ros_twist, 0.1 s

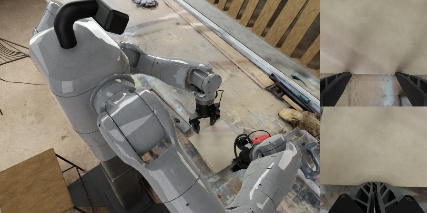R 347 -311 19, 3 37 -93, 100 -7 1, 0. L 360 -122 20, -2 -25 -97, -100 8 -1, 70. Camera -105 -416 840, 36 49 -79, 81 -59 1

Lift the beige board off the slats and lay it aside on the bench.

right_twist: {linear: {x: 0.000, y: -0.018, z: -0.008}, angular: {x: -0.04, y: -0.02, z: -0.02}}
right_gripper: {position: 0.000}
left_twist: {linear: {x: 0.004, y: 0.016, z: -0.015}, angular: {x: 0.02, y: 0.02, z: 0.01}}
left_gripper: {position: 0.070}
